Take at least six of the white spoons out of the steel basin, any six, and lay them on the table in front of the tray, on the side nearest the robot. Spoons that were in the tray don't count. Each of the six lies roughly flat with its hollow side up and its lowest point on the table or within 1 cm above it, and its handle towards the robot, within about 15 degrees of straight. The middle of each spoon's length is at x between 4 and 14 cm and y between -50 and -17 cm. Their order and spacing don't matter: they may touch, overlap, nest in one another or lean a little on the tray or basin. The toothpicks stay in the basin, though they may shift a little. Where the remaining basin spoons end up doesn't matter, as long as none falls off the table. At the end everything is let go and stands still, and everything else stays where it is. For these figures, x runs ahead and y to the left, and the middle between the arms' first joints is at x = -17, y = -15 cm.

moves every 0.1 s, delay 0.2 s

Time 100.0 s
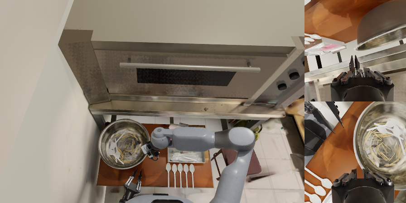C560 R500792324481598502447487584017e599688312 L489778300533522592411475538024e432723155

R481506506498518504500
R481508504497517504500
R481511502496517504500e482498504
R480513501496518505500e485505505
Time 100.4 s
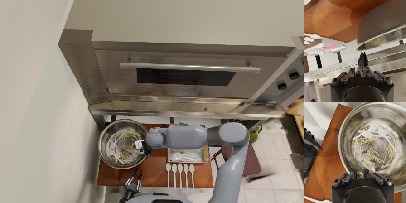C560 R490793325474597504472488595017e589677314 L489778300533522592411475538024e432723155

R480515499495517505500
R480516496494517505500
R478515496493517505500e488516506
R478514494493517505500e483508505
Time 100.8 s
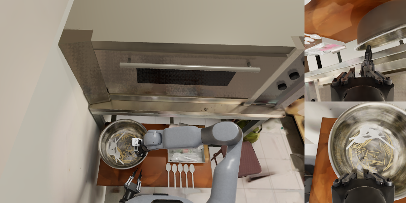C560 R481798326469595506499494600017e584681316 L489778300533522592411475538024e432723155

R479513498493517503500
R480514495492516503500
R477513495491516503500e483513504
R477513494490516503500e480510503
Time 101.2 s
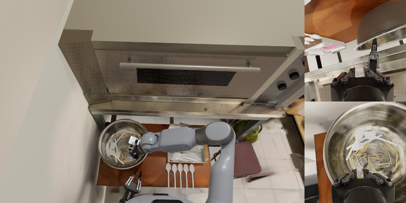C560 R472804324464593504525506597017e579687318 L489778300533522592411475538024e432723155

R487508499496509501500
R490508499496508500500
R487507496493510501500
R485507496493509501500
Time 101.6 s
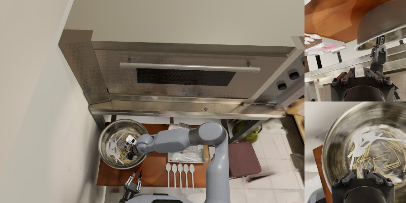C560 R465808323461592501542516589017e574692320 L489778300533522592411475538024e432723155

R491504499497505500500
R492502499498504500500
R492503498497505501500
R491503498497505501500
